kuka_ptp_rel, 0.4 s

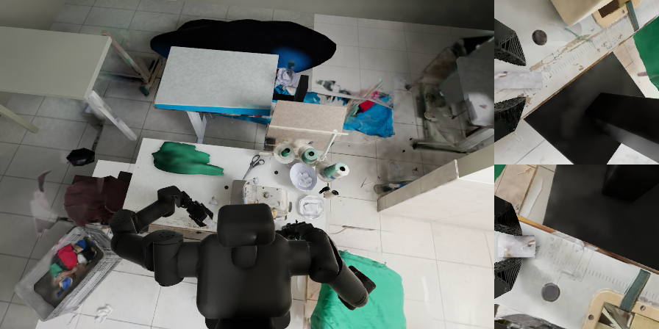R joints 34 -36 24 -113 60 16 58, 108 -222 12, -3 13 -99, 97 23 0, 29. L joints -28 57 -74 -86 -18 -23 -54, 186 212 42, -35 -36 -87, -72 69 0, 41. Camera 16 -14 1451, 34 0 -94, -2 -100 -1

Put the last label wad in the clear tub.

R: PTP_REL {A1 1.19, A2 -0.82, A3 -0.74, A4 -2.83, A5 0.03, A6 0.87, A7 1.49}
R: GRIP(18.9)
L: GRIP(39.9)
